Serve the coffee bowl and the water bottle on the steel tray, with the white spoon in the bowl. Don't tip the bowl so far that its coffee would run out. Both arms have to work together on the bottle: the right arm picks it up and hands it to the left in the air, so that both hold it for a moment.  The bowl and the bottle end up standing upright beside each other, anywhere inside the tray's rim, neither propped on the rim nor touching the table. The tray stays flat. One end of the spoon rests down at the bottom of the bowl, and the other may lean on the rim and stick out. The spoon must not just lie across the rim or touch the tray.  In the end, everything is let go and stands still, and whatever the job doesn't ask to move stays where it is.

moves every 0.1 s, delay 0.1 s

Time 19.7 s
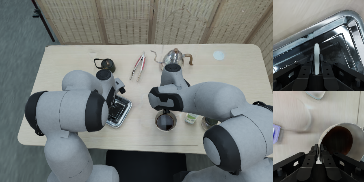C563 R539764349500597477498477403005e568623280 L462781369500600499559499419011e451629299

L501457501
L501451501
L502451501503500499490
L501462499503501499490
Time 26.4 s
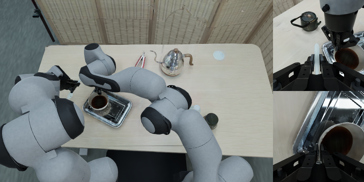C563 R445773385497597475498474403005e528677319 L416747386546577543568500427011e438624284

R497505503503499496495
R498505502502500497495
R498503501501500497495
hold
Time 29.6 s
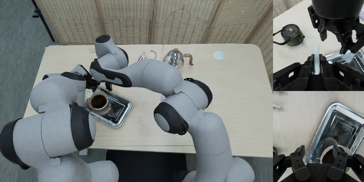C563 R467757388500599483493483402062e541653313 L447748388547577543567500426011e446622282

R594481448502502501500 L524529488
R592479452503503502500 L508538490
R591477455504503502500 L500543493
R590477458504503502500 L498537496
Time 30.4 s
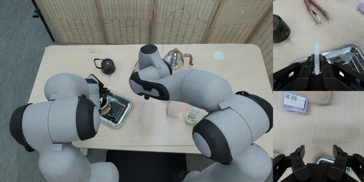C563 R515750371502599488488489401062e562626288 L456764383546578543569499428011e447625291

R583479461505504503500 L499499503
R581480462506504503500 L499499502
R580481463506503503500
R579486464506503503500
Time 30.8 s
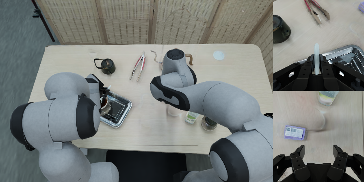C563 R544744362503600492484492402062e570620270 L456764384546578543569499427011e447626291

R580490464506503503500
R574497467506502502500
R569501469506501501500
R551503475506500501500
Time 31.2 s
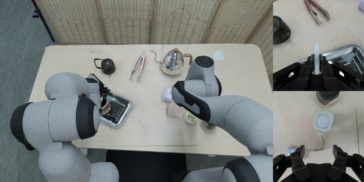C563 R568742354501600495480495402062e575619256 L456764384546578543568500427011e447626291

R536503481505500501500
R519501487504499501500
R508500492503499500500
R503499495
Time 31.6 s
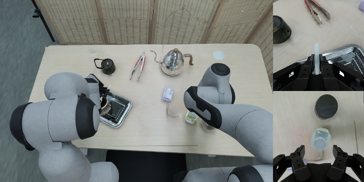C563 R579744350500600498478498402062e577619250 L455764384546578543568500427011e447626291

R501498496
R501498496
R501498496
R501498496
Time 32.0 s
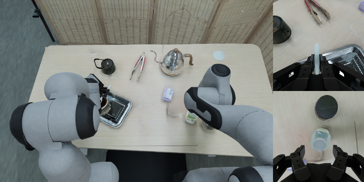C563 R579744350501600499479499402062e577619249 L455764384546578543568500427011e447626291

R501498497
R501499498
hold
hold
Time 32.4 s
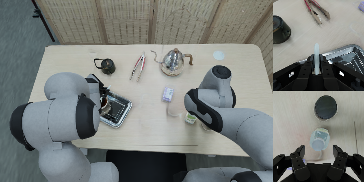C563 R579743349500600500479500402062e577620247 L455764384546578543568500427011e447626291

hold
hold
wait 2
R501511501 L500500500500500500521
R502520501 L500500500500500500521
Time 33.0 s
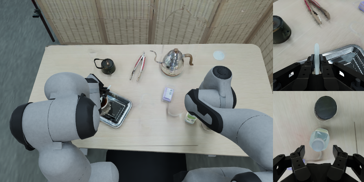C563 R579743349500600500479501402062e577620247 L455764384546578543568500427011e447626291

R502526501 L500500500500500500521
R502529501 L500500500500500500512
R502522502
R501514502
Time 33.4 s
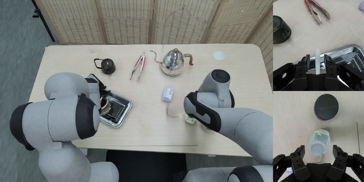C563 R579749348501600501479501402062e577619250 L455764384546578543568500427032e447626291

R501507503499501501460 L496489495501503498500
R501503503499501501460 L492478491502506496500
R501502503499501501460 L491466482503512493540
R501502503499501501460 L491457473504516491540
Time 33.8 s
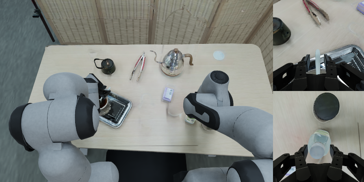C563 R580751348500600500479501402044e577619253 L455762385549576543566500425033e446625290

R500502503499501500460 L502462462504521488540
R499502502499501500469 L515469453504525486540
R499502502499500500470 L527479448505528485533
R499501502499500500470 L532487446506530485525
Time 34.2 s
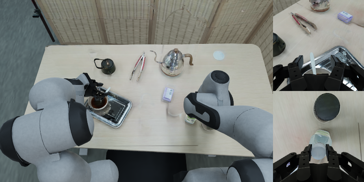C563 R580751348500600500479501402030e577619253 L455752378566567535549498413064e444623284

R499490501 L533490446506531485516
R499478501 L532492447506531485508
R499468501 L525495456505526488500
R499458501 L518498465503520491500
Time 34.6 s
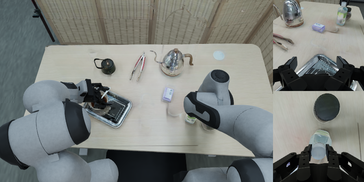C563 R580750349500600499479499402030e577619253 L465749365583553517521500402085e442623283

R498462500 L509499477501513494500
R498469499 L503499485500508497500
R498478497 L499499490499505499500
R498485495 L498499491499504499500
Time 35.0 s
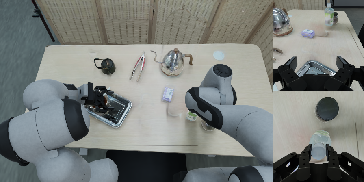C563 R580744350500600499479499402030e577619249 L469748360588547509510502400085e441624285

R498487496 L498499491499503499500
R498488496 L498500491499503499500
R498488497 L498500493
R498490498 L499501495
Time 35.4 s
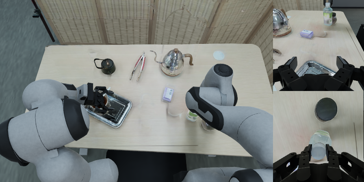C563 R580742349500600499479499402030e577619247 L469748359588547508508501400085e441624285

R498494499 L500500497
R498498499
R499502499
R499504499
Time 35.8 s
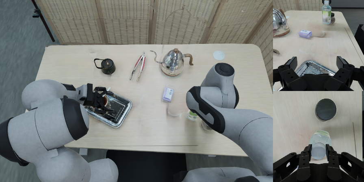C563 R580739349500600500479500402030e577620244 L469748358588547506507501400085e441624285

R500504499
R500504500
R500503500
R500503501
R500502501
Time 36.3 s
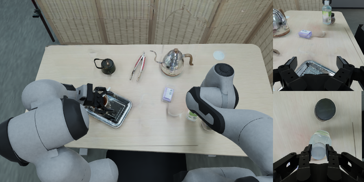C563 R580740348500600499479500402030e577620244 L469748358588547506507501400085e441624285

R500502502
R500501502
R500501502
R500500502
R500500503
R500500503
R500500502
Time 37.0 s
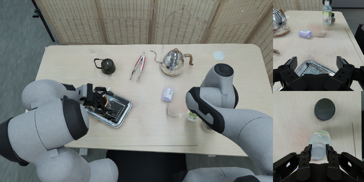C563 R580740348500600499479499402030e577620245 L469748358588547506507501400085e441624285

hold
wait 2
R491499502500499500490
R483499503500498500490
R464498505500494501490
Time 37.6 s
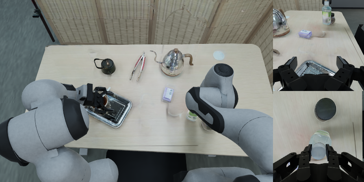C563 R579740349501600500479500402030e577620245 L469748358588547506507501400085e441624285

R447497507500491501490
R431496509500488501490
R423496510500486501490
R420496511500486501490
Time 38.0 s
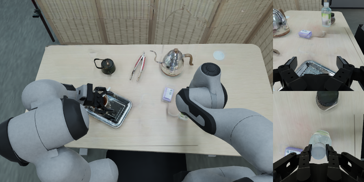C563 R565740350501600500489500401030e576620246 L469748358588547506507501400085e441624285

R421497511499486501490
R422497512499486501490
R422498513498486501490
R422498513498486501490
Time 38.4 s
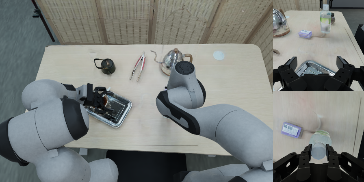C563 R544738352501600501502501400030e574619251 L469748358588547506507501400085e441624285

R421498513498486500490
R421498513498486500490
R421497513498486500490
R426497513497486500490
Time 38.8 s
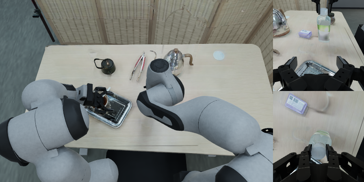C563 R518738355499600502519502402030e569619261 L469748358588547506507501400085e441624285

R432497513497487499490
R449498511497490498490 L510502500499500501500
R464498510498492497490 L521504499498500500500
R480499508499495496490 L535506499497500500500
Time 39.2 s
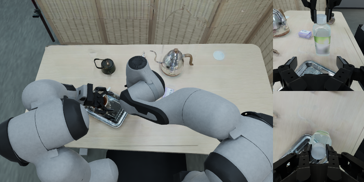C563 R497737357497600501531502405030e563621271 L470748357588546506506501400085e441624285

R489498507499496496490 L545508500496499501500
R496497504499498496490 L546508502497499501500
R500497503499499497490 L543507503497498501500
R502496502500499497490 L538505504497498501500
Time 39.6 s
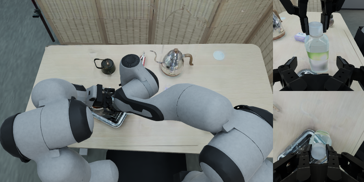C563 R492737359497600500533501406030e561622275 L482750356589546504504500400085e444624286

R503497501500499497490 L535504505497497501500
R503496501500499497490 L528503505497497501500
R503496501500499497490 L522503505498497501500
R503497500500499497490 L512502505498497501500
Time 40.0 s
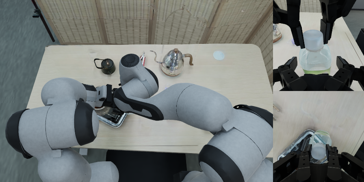C563 R492737359498600500534501406030e561622275 L493751357589546503504499400085e447624287

R502498500 L505502505498497501500
L501501505498497501460
L501501505498497501460
L501501504498497501460
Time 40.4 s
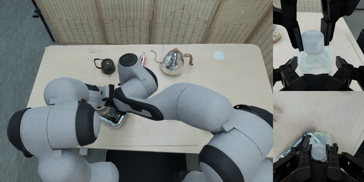C563 R493736359500600500535500406030e561622275 L495751357589546503504499400077e448624287

L501501504498497501460
L501501503498498501460
L501500503498498501460
L501500503499498500460
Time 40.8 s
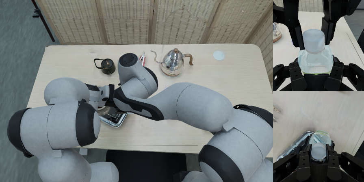C563 R493737359501600500535500406030e561622275 L495751357588547504505498400057e448624287

L501500503499499500460
R498499499 L500499502
R498499499 L500499502
R498499499 L500499502
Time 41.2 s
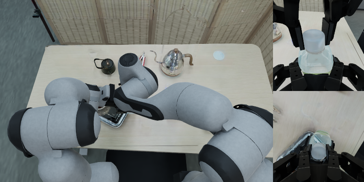C563 R494737359501600500535500406030e561622275 L495751357588547504506498400056e448624287

R498500499 L500500502
R498500499
R498500498
R498500498499500501530
R498500498499500501530
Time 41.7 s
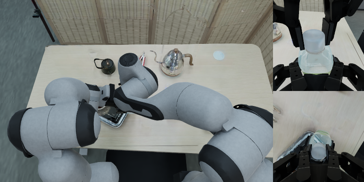C563 R493737359501600500535500406030e561622275 L495751357588547504506497400056e448624287

R498500498499500501530
R500501499499500500523
R503491499499500499513 L502498498
R505481499 L502498498
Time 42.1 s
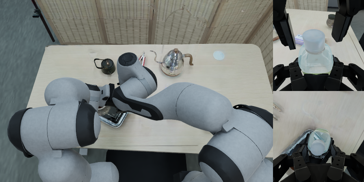C563 R492736359500600500535500406058e561622275 L494752358588548506508497400056e448624287

R509467499 L502498499
R513456499 L501498499
R531461496 L489499500
R548469494 L477500501
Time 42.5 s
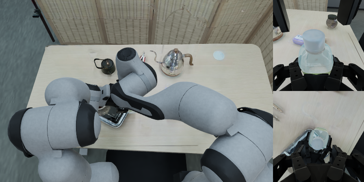C563 R492727359500600499534499406060e563621272 L495751358588548505508497400056e448624287

R567481492 L459501503
R581490488 L443502505
R580496486 L436504506
R574497484 L436506506
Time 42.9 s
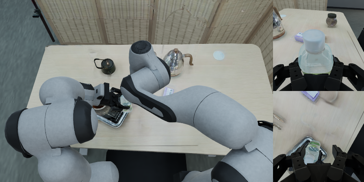C563 R508720359500600499533499406060e568620263 L485752359588548505507497400056e445625288

R555499485 L452517504
R539500486 L468527502
R524502488 L485533499
R515503491 L494535497501503499490
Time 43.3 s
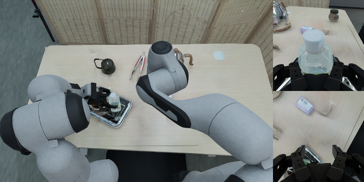C563 R522718357500600499533499406060e572619254 L471756362588548506509497400056e440627293

R511504493 L497530498
R510504495 L496524500
R509505496 L496514502
R509504496 L496507503
